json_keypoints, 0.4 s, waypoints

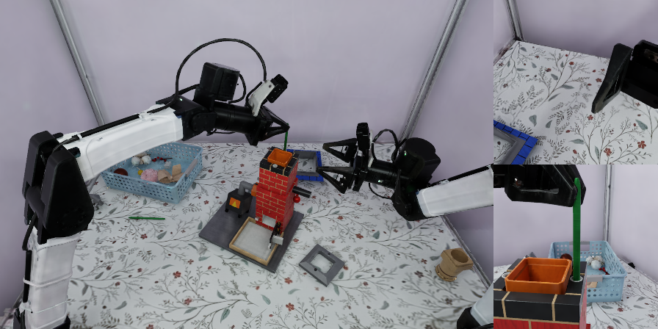R 359 -162 245, 33 94 7, 94 -33 2, 91. L 389 -57 313, 27 -89 -36, -96 -29 0, 6. Camera -184 17 678, 77 1 -64, 1 -100 -1
{"right": {"points": [318.7, -275.4, 236.2, 306.2, -143.9, 243.8, 410.9, -181.0, 246.0]}, "left": {"points": [356.4, 50.1, 356.3, 376.9, -60.8, 313.4, 401.6, -53.3, 313.5]}}

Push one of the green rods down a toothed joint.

{"right": {"points": [319.4, -275.3, 234.9, 305.6, -143.9, 242.6, 411.1, -180.5, 246.1]}, "left": {"points": [357.1, 50.6, 329.2, 379.0, -60.9, 288.7, 402.1, -53.9, 289.0]}}
